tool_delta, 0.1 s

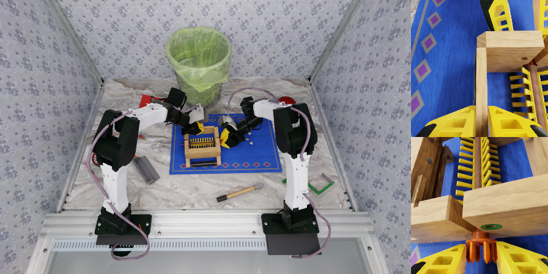R 73 819 452, -76 59 -28, -6 36 93, 24. L -25 788 500, 72 70 5, 7 -1 -100, 8. Camera 853, -1 87 50, 100 1 0

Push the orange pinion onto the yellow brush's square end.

R502500503500501499476 L500500500500500500492
